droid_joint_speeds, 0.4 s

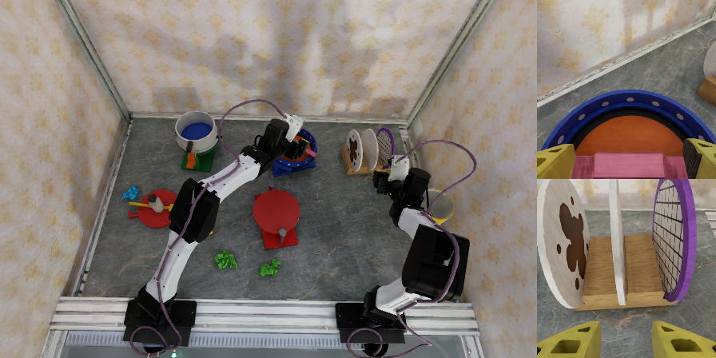R joints -18 92 42 20 -19 -10, 432 -381 117, 88 7 -48, 7 -100 -2, 26. L joints -32 136 113 -6 -1 3, 548 -89 144, 71 -50 -49, -58 -82 -1, 68. Camera -108 11 995, 50 -1 -87, 1 -100 2

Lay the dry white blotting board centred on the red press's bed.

[-0.01, 0.01, 0.00, 0.00, 0.01, 0.01, 0.72, 0.09, -0.68, -0.83, 0.13, -0.06, -0.04, 0.25]
